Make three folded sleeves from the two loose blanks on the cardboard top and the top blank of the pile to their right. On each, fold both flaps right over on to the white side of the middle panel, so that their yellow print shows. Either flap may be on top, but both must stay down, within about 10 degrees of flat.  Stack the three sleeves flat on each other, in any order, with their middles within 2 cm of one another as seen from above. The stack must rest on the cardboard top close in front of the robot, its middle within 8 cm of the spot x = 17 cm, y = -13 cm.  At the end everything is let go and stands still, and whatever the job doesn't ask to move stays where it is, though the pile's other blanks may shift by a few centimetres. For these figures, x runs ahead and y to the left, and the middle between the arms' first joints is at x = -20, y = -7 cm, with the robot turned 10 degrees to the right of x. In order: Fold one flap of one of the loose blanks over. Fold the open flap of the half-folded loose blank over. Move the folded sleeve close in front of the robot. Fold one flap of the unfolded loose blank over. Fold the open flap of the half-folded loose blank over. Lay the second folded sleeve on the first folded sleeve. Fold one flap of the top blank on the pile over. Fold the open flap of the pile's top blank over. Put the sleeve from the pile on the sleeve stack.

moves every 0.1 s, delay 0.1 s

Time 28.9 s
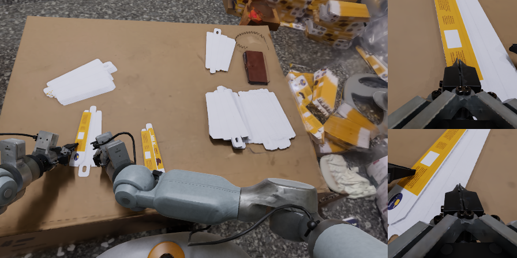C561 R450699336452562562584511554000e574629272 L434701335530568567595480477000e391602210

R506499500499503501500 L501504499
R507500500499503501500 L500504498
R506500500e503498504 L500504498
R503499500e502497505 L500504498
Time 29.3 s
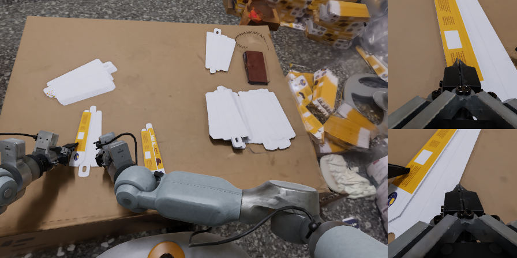C561 R453699336454563563585513550000e575629272 L434701335531567567595480476000e391602210

L500504498
L500504498
L500504498
L500504498
L500504498
L500504498
L500504498
R500507500 L500504498
R500513500 L500504498
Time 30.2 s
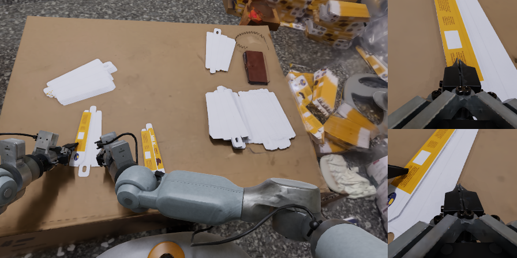C561 R453699337453562563585513550000e575629272 L434701335531567567595480476000e391602210

R500515499 L500504498
R498511499 L500504498
R495505499 L500504497
R494504498 L500504497
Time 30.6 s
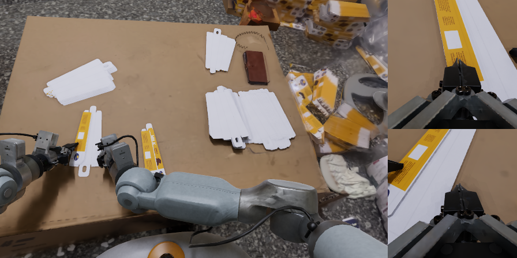C561 R452702337453562563585513550000e573629272 L434701335531567567595480476000e391602210

R494504497 L500504498
R494504497 L501504497
R495500496 L501504497
R497496496 L502504497
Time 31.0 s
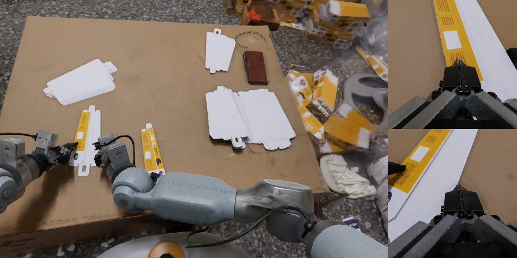C561 R451702337454562564586512550000e572629272 L434701335530567568595481477000e391602210

R496493496 L502504497
R494490497 L502504497
R491489498500498500500 L502504497
R489488497501496500500e499494510 L502504497
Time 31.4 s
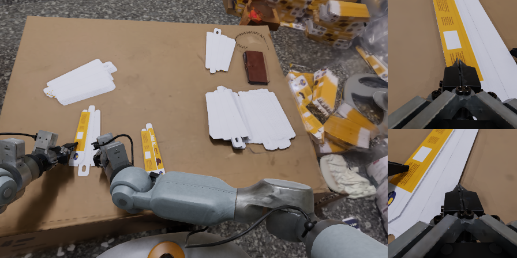C561 R451700336455563563586511550000e572629273 L434701335530567568595481477000e391602210

R485489497502494501500e498493512 L502504497
R482490496503492501500 L502504497
R481495495503492500500 L503504496
R482500494502492499500 L504504496
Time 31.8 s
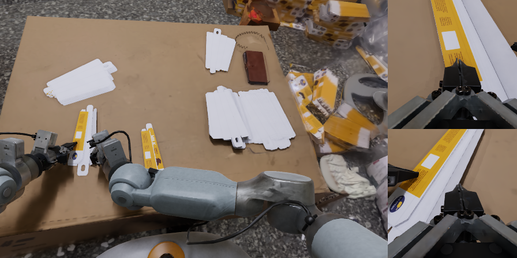C561 R446696337450560562582509557000e571627276 L433701336530567568595481477000e391602210

R486508493502492499500 L505504495
R492514494502493498500 L505504495
R497516497502494497500 L505504496
R497511501502495499500 L504504495
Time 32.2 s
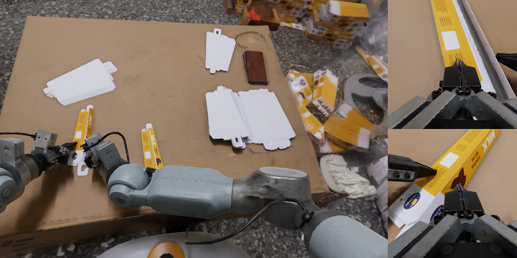C561 R441700334445560558575507565000e569626278 L433701336530567568595481477000e391602210

R499509502502496499500 L505504495
R500508501502497499500 L505504496
R500505501 L505504495
R501504500 L505504495
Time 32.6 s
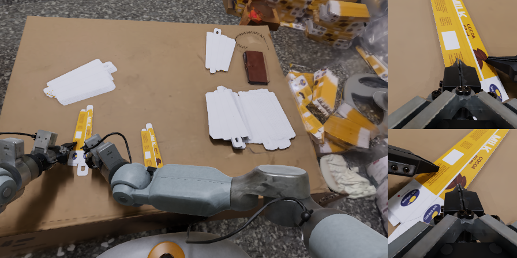C561 R440701335442558557573505568000e569625279 L433701336530567568595481477000e391601210

R502495500 L505497495
R502486500 L504490496
R507474502 L503490497499500500500
R512466505 L502491502500498501500
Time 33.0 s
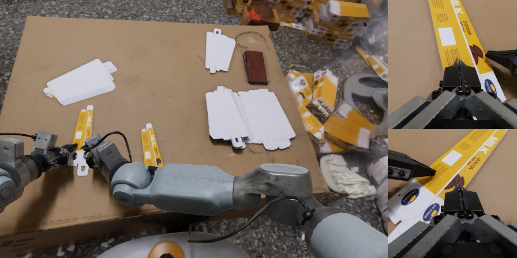C561 R442697335443559557573504569000e572624280 L434699334530569567595481477000e390600210

R516464507499501501500 L503495501500498502500
R509477504e515499499 L504496501
R512481505e517499497 L503495501500499501514
R524485505 L501495501500498501508
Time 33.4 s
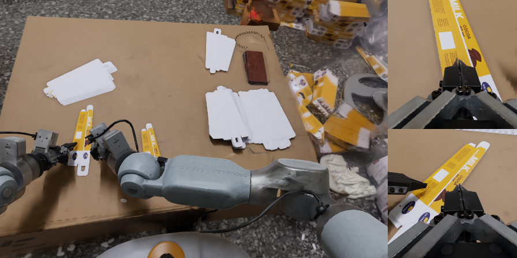C561 R448687337443559557573505568000e581622282 L434699334526570567597484480001e390600209

R531482510 L503494501500498501506
R531483511499500501500 L502495501499498501511
R531487511 L503495502499498501511
R534490512e530494493 L503494503500497502508
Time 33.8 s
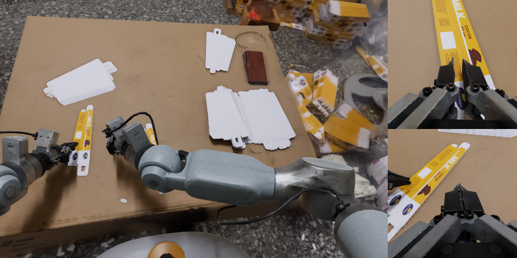C561 R461682341443560556573507568000e592619281 L433698334522572566598485483015e390600209

R520494507e517498493 L504495503
R520496506499501500500 L506495502500499500513
R526496507 L504496502499499501512
R536495512 L506495503500498501509
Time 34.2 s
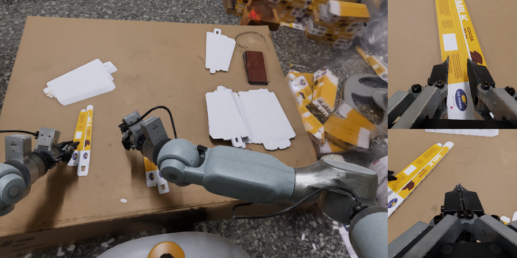C561 R472680344443560556574507567000e601617279 L434697334518573566598488486026e390601209

R522496508 L505495504
R520496508500501501500e516496491 L505496503500499500513
R526496508e520495489 L503497503500498501513
R537499512499501500500 L505495504500498501510
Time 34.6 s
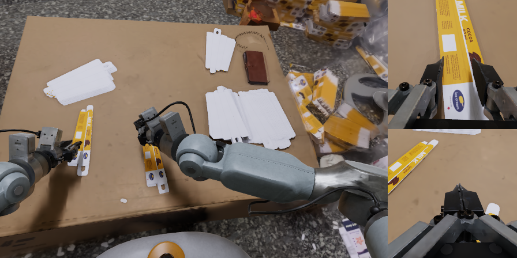C561 R482679347443560556574508567000e609613277 L434697335515573566599490489038e391602209

R523498508 L505495504
R521497508 L504494504500499501513
R526497508 L503495505500498501512
R537498514500501500500 L506494505500498501509
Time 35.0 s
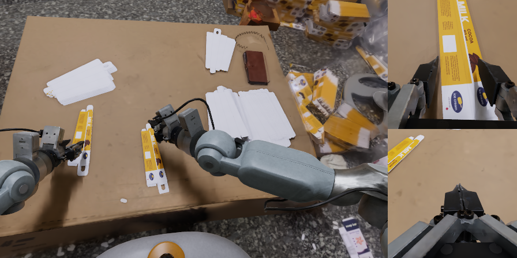C561 R493679350443561555574508567000e617609274 L435696335512575566599492492050e392603210

R522498509e512496491 L504495504
R521498509500501501500e511497490 L505495505501499500513
R527500508 L504496505500498501513
R538500513499502499500 L505495504500498501509
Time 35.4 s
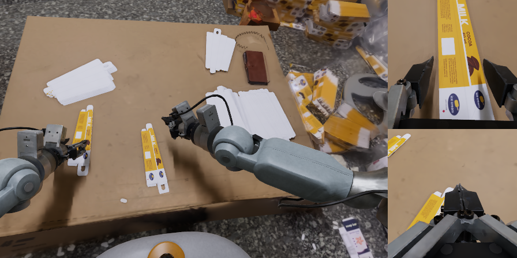C561 R504679354443561555574510566000e623606271 L435696336508576565600494494062e393604210

R524500510 L505494504
R522500509 L504496504500498501507
R528500509 L504496504500497501506
R540501515499501500500e516490487 L506495505500498501505
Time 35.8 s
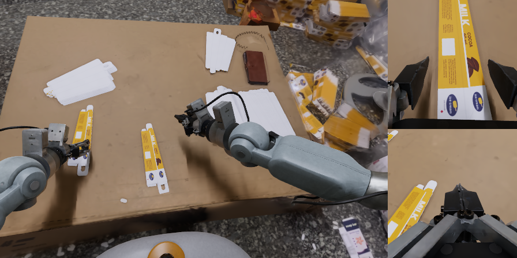C561 R514679357444562555575510565000e628601269 L436696336505576565600496498069e394606211

R525500510e509496490 L503495504e499499507
R525502509 L505495504500499500500e498498508
R529503508 L504496503500498501500
R537503513500502499500 L505497503500498501500
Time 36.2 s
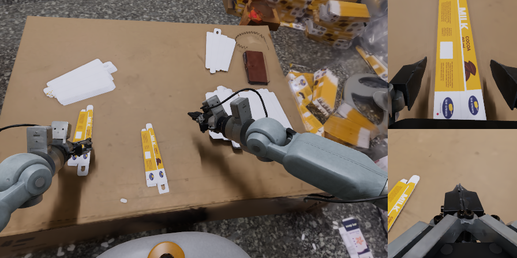C561 R525679360443562554575511565000e633598266 L436695337501577564600498501070e394607213

R526502510 L506497503
R518501507 L504497503500500501500
R517502506 L504497503
R520502508 L506497503500499500500e498498507
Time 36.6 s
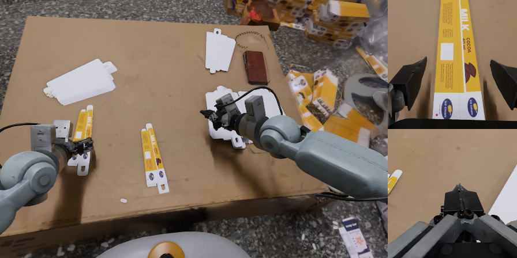C561 R534680363444562555576511564000e636595264 L437695338500577564600499502070e395607214

R516501506499501500500 L504497502e497496508
R512501505e502501495 L503496502
R510500505e501502496 L501497502500500501500
R508502504 L502498502
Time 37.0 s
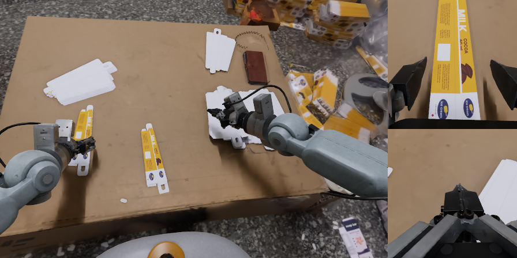C561 R539680365444562555576512564000e637594263 L437694338498578563600500503070e394607216

R507501503 L504498502
R508501503 L503499501
R508500503 L502498501500499500500
R507501503 L501499501e497496506
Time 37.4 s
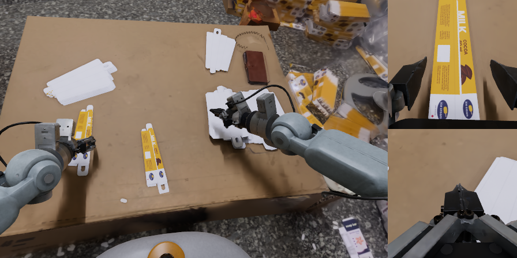C561 R541680365445563555576512564000e637593263 L438694338498577563600500503070e394607216

R505500503 Le497495506
R503500502 L498500500
R501500502 L498500500
hold
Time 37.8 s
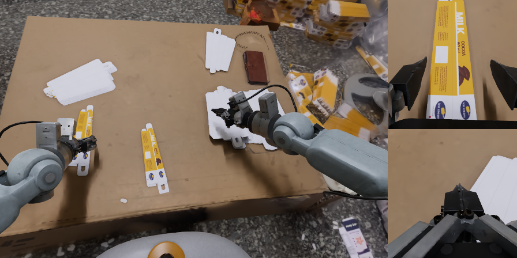C561 R542681366445563555576512564000e638593262 L438694339498577563600500504070e394606218

hold
hold
hold
hold
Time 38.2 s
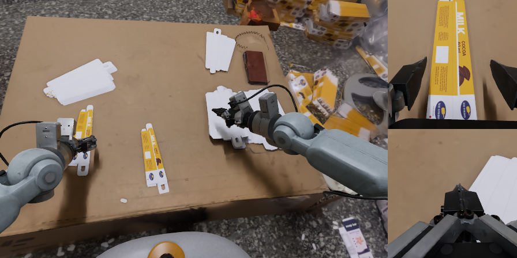C561 R542681366445563555576512563000e638593262 L438694339498577563600500504070e394606218

hold
L496507500501498500500
L493514501502497500500
L495518499
L499517498
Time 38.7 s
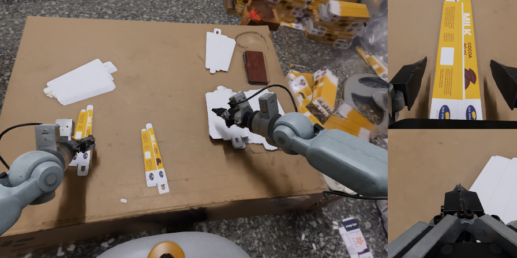C561 R542681366445563555576512564000e638593262 L436697339496576565600500507070e395607218

L500514499
L501514498
L501511498
L502508498
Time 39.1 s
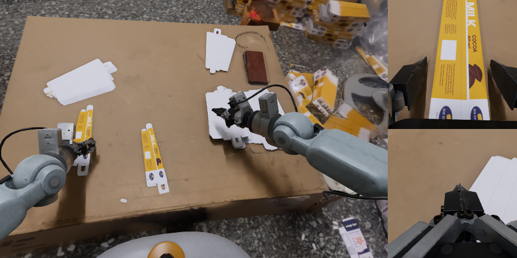C561 R542681366445563555576512564000e638593262 L435702339496576565600500507070e396609218

L501504499499500500474
L502502499499500500474
L501503498499500500480
L500503497499500500489
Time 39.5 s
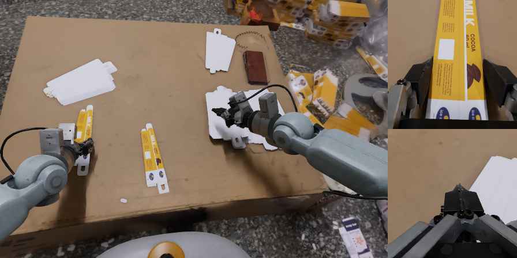C561 R542681366445563555576512564000e638593262 L436702340496576565600500507055e396609218

L500503497499500500489
L500503497499500500489
L500499497
L500495498
L500486498
L500478501
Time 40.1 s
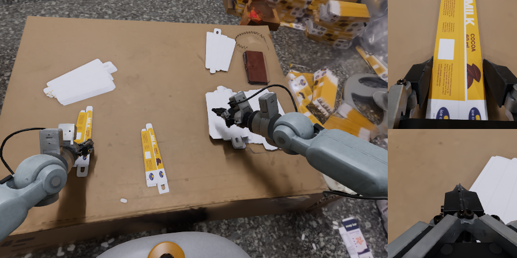C561 R542681366445563555576512564000e638593262 L436701338495578563600500507055e396609218

L501481504
L502490504
L502495503
L501496503
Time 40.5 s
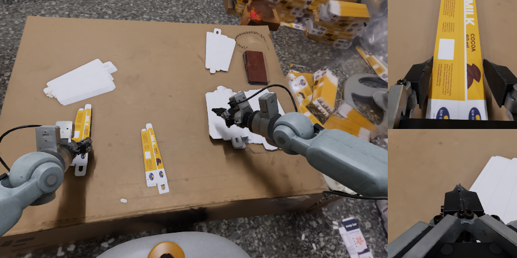C561 R542681366445563555576512564000e638593262 L436697338496577563600500507055e395607217

L501496503
L500496503
L500497503
L500498502
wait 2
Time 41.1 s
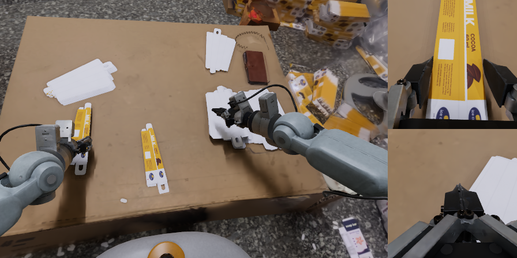C561 R542681366445563555576512564000e638593262 L436696339496577564600500507055e395608218

L515497497501499500490
L529494494501497500490
L538495491
L538497490499498499490
L536498490499497500490
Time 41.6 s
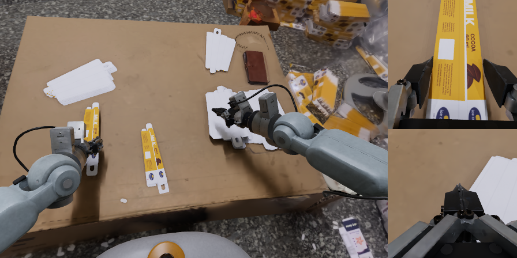C561 R542681366445563555576512564000e638593262 L446693337492576565599501512055e400613218

L538499490
L536500489499498499490
L536500489499497500490
L537501490500498500490
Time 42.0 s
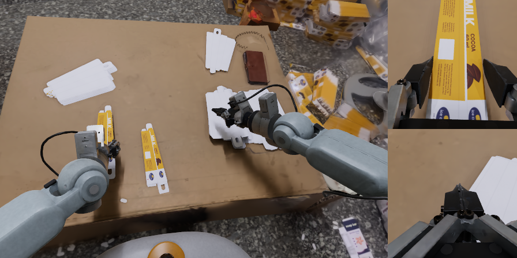C561 R542681366445563555576512564000e638593262 L460692334490576564599500516055e408620220

L536502490500498499490
L536504489499497500490
L536504490e531520499
L536506490499498499490e532519497
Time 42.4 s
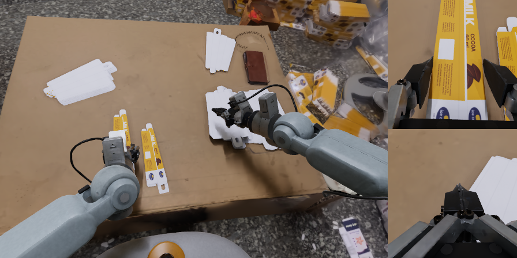C561 R542681366445563555576512564000e638593262 L475692331488576564598500519055e418627221

L533508489499496500490
L532506490499497500490
L533512489499498500490
L531516490499497500490
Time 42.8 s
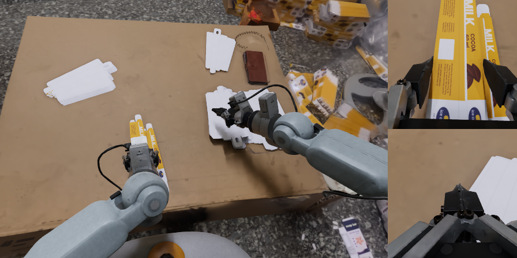C561 R542681366445563555576512564000e638593262 L488693329485576564597499524055e431634221

L531518489498498500490e535513494
L516515493e523508493
L504515495
L497510499
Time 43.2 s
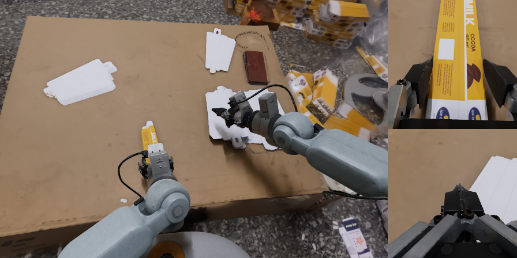C561 R542681366445563555576512564000e638593262 L495699327484576562597500525055e439637220

L500507498
L501504498500500500517
L501504498500500500517
L501503497500500500514
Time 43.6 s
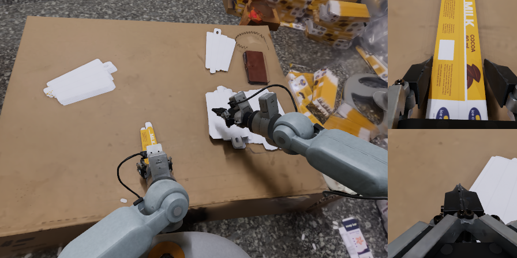C561 R542681366445563555576512564000e638593262 L495700327484576563597499526066e439637220

L501503497499500501506
L501503497
L501503497
L501502498
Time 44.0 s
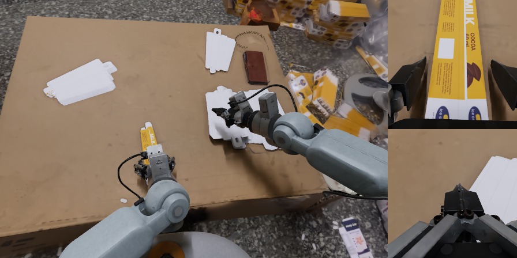C561 R542681366445563555576512564000e638593262 L495700326483576562597500526072e440637220

hold
L500494499
L500486500
L501473501
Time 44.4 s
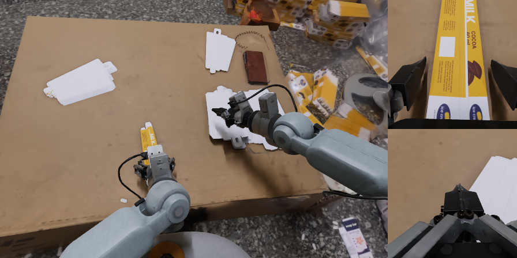C561 R542681366445563555576512564000e638593262 L496698326483577562597501525072e440637220

L500464502
L500474503
L500489503e502501496
L499498501e502501495
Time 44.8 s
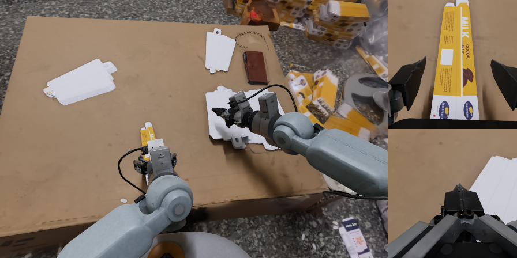C561 R542681366445563555576512564000e638593262 L495690326483577562597501526072e440637220

hold
L501498501
L501498501
hold
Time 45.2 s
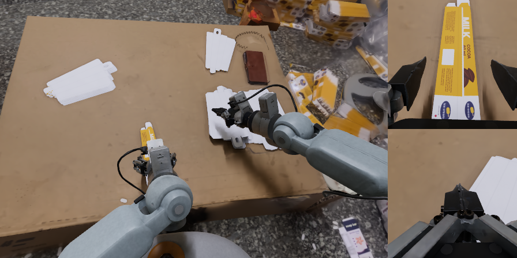C561 R542681366445563555576512564000e638593262 L495690326483577562597501526072e440637220

hold
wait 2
R505501501 L509491508501504499500
R510503502 L518482516503508499500
R513505504 L521476521503509498500
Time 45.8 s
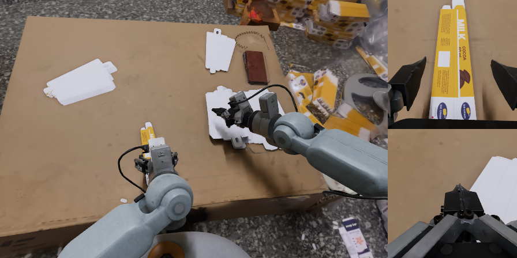C561 R543681366444562555576512564000e638593262 L498686329487576564598499521072e440637222

R514505504 L525483521503509498478
R514505503499501500500 L526488524503509499478
R514505503 L525493523502510500483e497494531
R514505504 L525496524502509499475e494491534
